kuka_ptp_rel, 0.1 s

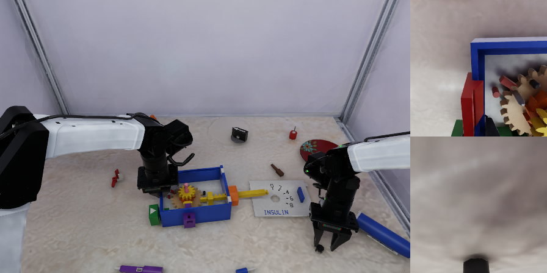R joints 22 97 51 -59 -12 40, 172 -285 29, -32 10 -94, -31 -95 1, 34. L joints -45 116 89 -58 -6 -52, 301 132 67, 13 2 -99, 13 -99 0, 8. Camera -169 10 665, 77 0 -64, 0 -100 0

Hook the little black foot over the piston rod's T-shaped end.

R: PTP_REL {A1 0.03, A2 0.10, A3 -0.19, A4 0.23, A5 0.00, A6 0.02}
R: GRIP(34.5)
L: GRIP(4.3)
